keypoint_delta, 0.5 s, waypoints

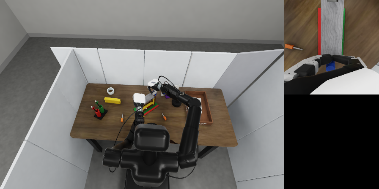R 75 1070 757, -14 98 -12, -62 1 79, 0, tips -5 134 175, -4 152 172, -14 122 115, -33 124 111, -52 127 109. L -26 1059 684, -7 82 56, 14 -55 82, 0, tips 9 134 173, 7 152 170, 17 124 115, 36 124 110, 55 128 108. Camera 1253, -1 82 57, 100 1 0

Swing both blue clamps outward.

R531492522501501503501501503t500500500i500500500 L468496478498501500499501500i500500500
